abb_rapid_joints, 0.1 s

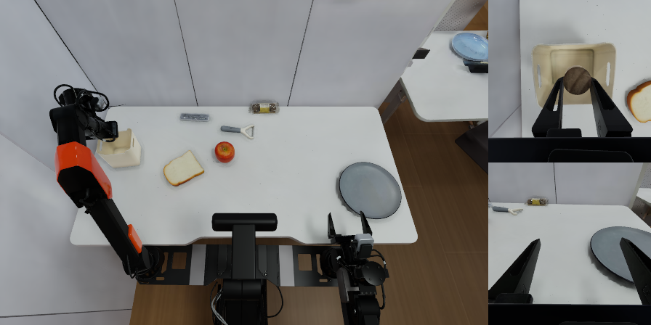R joints 0 -1 -2 1 2 -1, 119 -325 127, 100 4 5, 4 -100 2, 94. L joints 19 116 -119 67 -5 12, 394 451 156, 41 4 -91, 11 -99 0, 31. Camera -116 0 916, 47 -1 -88, 0 -100 1
T_ROB_R: MoveAbsJ [0.5,-1.1,-2.3,0.6,2.5,-0.9], vmax, fine, tool0;
T_ROB_R: g_MoveTo 94.2;
T_ROB_L: MoveAbsJ [18.7,116.4,-118.7,67.5,-5.3,11.9], vmax, fine, tool0;
T_ROB_L: g_MoveTo 31.0;

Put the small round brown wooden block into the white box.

T_ROB_L: MoveAbsJ [18.3,119.0,-121.0,70.2,-4.4,11.9], vmax, fine, tool0;
T_ROB_L: g_MoveTo 0.0;
